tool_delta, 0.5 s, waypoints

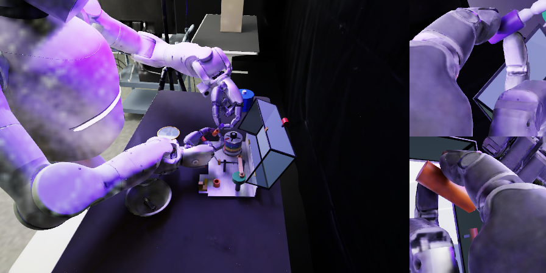R 38 524 675, 49 -12 87, -74 -59 33, 11, tips -45 -82 192, -42 -103 196, -27 -77 97, -7 -80 92, 12 -87 82. L 53 460 626, -36 59 -73, 86 50 -2, 9, tips -43 82 186, -42 105 191, -27 81 97, -7 82 90, 12 88 79. Camera 653, 0 63 78, 100 0 0

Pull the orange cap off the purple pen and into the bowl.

R498509484494513489489t500500500 L499500500500500500491t500500500
